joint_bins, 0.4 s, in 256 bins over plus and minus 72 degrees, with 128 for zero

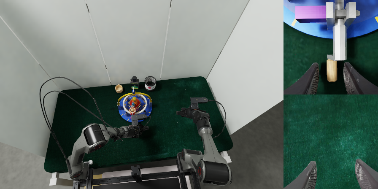R joints -12 61 -32 8 32 -13, 260 -345 182, 57 -4 -82, -7 -100 0, 51. L joints -66 119 -63 45 35 -102, 236 -17 26, 43 1 -90, 2 -100 -1, 33. Camera -141 -42 1051, 53 -3 -85, -8 -100 -1

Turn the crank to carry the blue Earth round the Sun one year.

128 128 128 128 128 128 133 128 127 129 128 127 128 16
